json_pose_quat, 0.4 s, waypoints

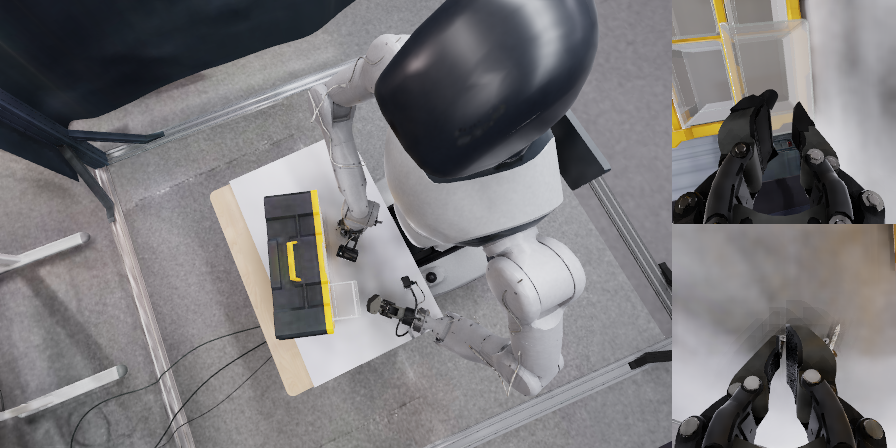R 189 -69 15, 14 2 -99, 73 -68 9, 4. L 234 189 67, 70 -69 -21, -15 15 -98, 10. Camera 323 128 1244, -8 -19 -98, -90 43 -1
{"right": {"position": [0.189, -0.069, 0.015], "rotation": [0.018, 0.914, 0.401, 0.067], "gripper": 0.004}, "left": {"position": [0.234, 0.189, 0.067], "rotation": [0.244, -0.299, 0.718, -0.579], "gripper": 0.010}}

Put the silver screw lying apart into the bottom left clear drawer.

{"right": {"position": [0.197, 0.078, 0.085], "rotation": [-0.028, 0.847, 0.527, 0.055], "gripper": 0.000}, "left": {"position": [0.234, 0.190, 0.067], "rotation": [0.245, -0.300, 0.718, -0.579]}}
